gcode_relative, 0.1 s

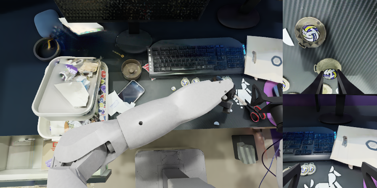R 451 -250 135, 94 -1 -33, -1 -100 0, 89. L 426 -28 18, 0 0 -100, -90 43 0, 20. Camera 302 230 714, 23 -4 -97, -4 -100 3

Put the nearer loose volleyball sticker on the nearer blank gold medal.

T2 G91 G1 X-0.6 Y-0.1 Z0.8 A0.0 B0.0 C0.0 S15.9
